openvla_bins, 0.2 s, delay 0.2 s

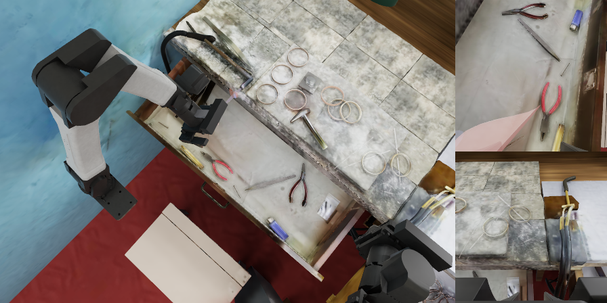R 339 187 657, 55 -45 70, 74 65 -16, 31. L -68 -51 884, 54 50 68, -43 86 -28, 74. Camera 755, -1 -24 -97

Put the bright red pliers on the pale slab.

128 128 128 128 128 128 106 128 131 137 129 130 136 254
